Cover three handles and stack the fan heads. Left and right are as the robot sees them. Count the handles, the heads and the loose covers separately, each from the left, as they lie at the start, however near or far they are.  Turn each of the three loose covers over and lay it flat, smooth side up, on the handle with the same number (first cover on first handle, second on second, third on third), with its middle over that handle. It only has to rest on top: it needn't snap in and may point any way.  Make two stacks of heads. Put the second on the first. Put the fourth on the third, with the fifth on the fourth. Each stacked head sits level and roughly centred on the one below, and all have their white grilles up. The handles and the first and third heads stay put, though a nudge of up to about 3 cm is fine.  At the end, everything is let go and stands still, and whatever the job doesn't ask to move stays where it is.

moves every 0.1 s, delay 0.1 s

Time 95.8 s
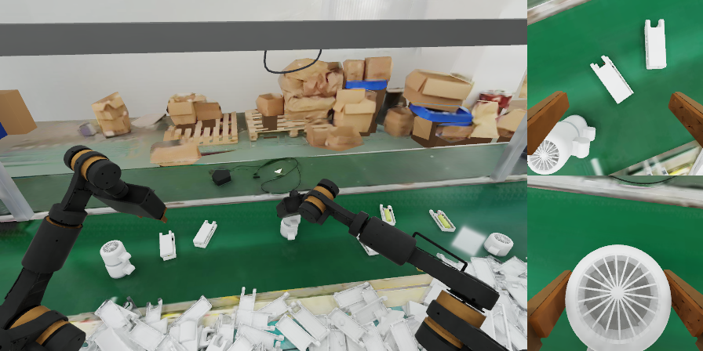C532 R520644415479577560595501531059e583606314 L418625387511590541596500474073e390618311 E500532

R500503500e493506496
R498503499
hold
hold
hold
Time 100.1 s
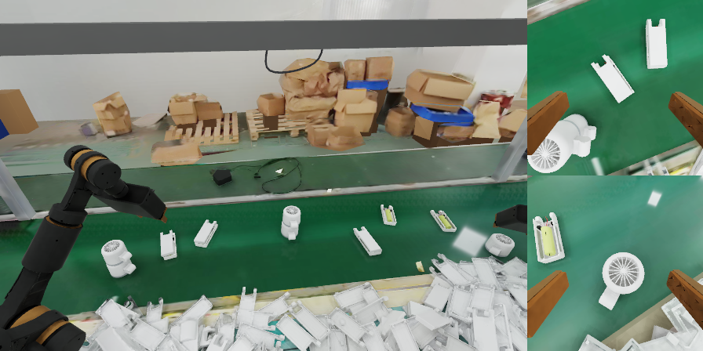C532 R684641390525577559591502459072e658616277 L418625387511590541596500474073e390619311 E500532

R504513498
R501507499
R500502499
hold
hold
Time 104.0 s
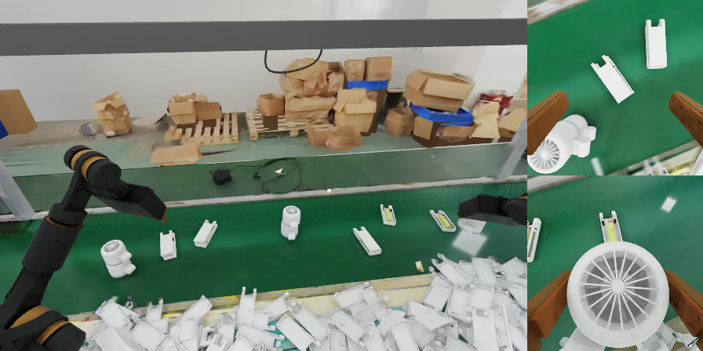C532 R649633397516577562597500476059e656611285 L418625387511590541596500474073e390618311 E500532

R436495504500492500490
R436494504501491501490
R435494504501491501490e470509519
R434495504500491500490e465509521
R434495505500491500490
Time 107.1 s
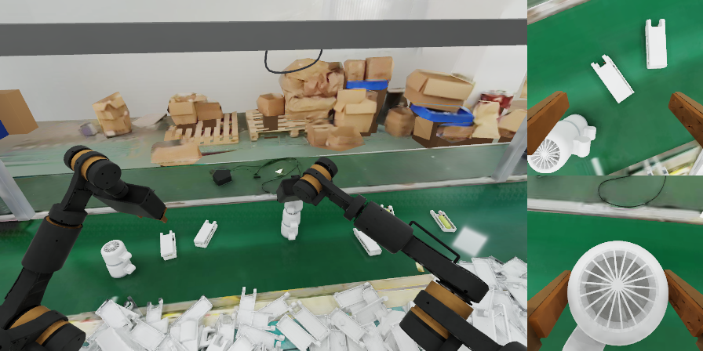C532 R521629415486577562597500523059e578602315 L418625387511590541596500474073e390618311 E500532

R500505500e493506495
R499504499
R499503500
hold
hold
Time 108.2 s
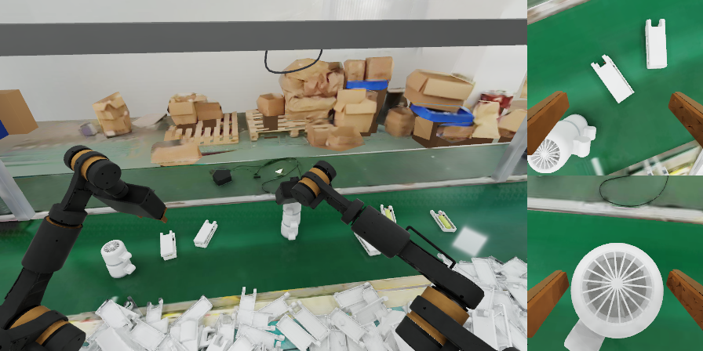C532 R520630415485577562597500523072e576603314 L418625387511590541596500474073e390618311 E500532

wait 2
R500494500
R500487500
R500474500
R502464499
R515463496
R528465493
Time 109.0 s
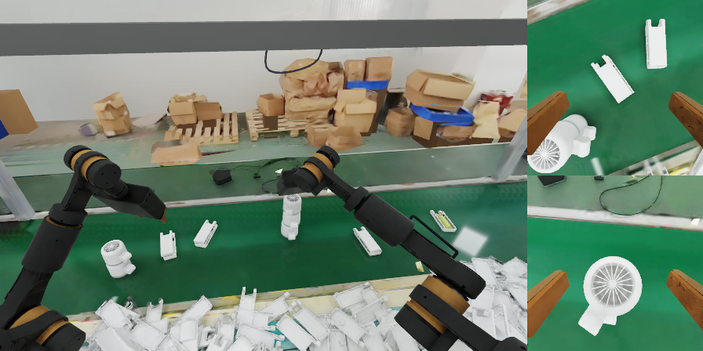C532 R521618413484577562597501524072e578600316 L417625387511590541596500474073e390618311 E500532

R541472489e523508502
R550479485e529515499
R543487487
R535490490
R524494493
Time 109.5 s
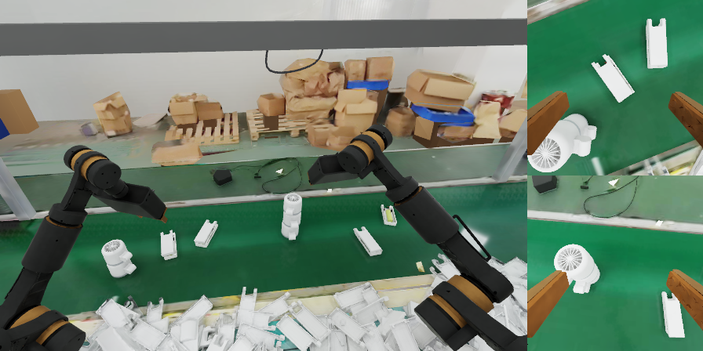C532 R544606407485577562597500523072e590603317 L418625387511590541596500474073e390618311 E500532

R514496496
R507498499
hold
hold
hold
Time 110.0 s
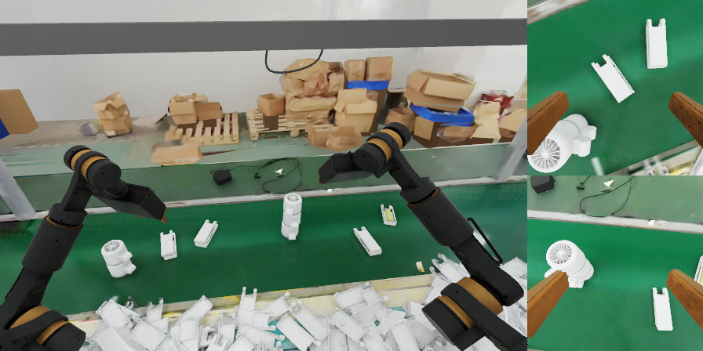C532 R548605406485577563597500523072e593604317 L418625387511590541596500474073e390618311 E500532

hold
hold
hold
hold
hold
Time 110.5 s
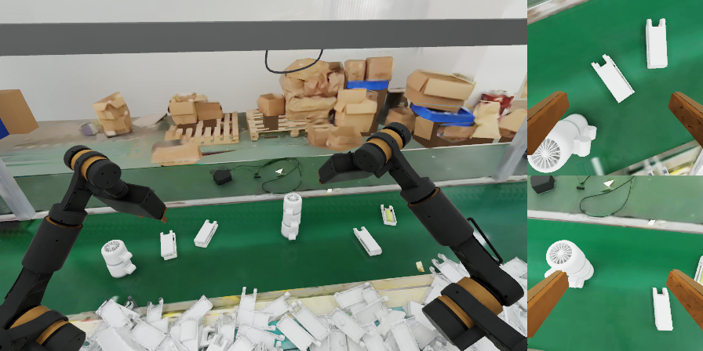C532 R548605406485577562597500523072e593604317 L418625387511590541596500474073e390618311 E500532

hold
hold
hold
hold
hold
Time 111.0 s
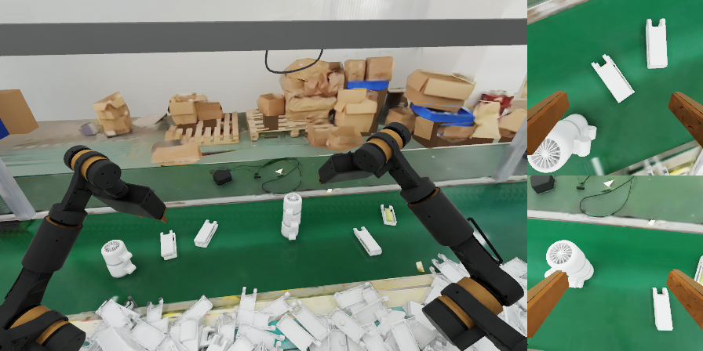C532 R548605406485577562597500523072e593604317 L418625387511590541596500474073e390618311 E500532

done
